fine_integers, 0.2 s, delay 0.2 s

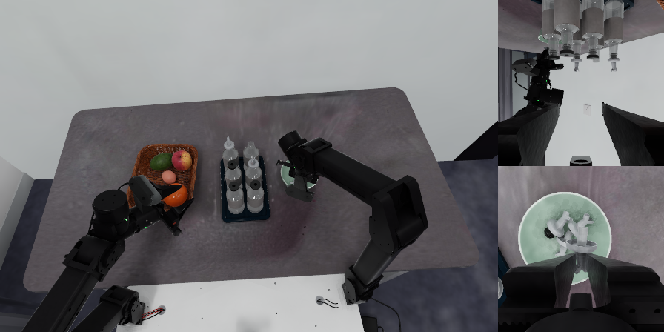R 352 -225 103, 32 -22 -92, -45 -89 5, 12. L 238 131 250, 57 -74 -34, 79 61 0, 50. Camera -93 -15 920, 51 -3 -86, -9 -100 -1
35197,-22504,10296,28738,-6622,5537,1151,23837,13137,25010,8700,17658,-6061,4994

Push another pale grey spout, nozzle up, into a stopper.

34650,-20791,12259,29543,-11192,6638,0,23817,13122,24990,8695,17664,-6066,5002
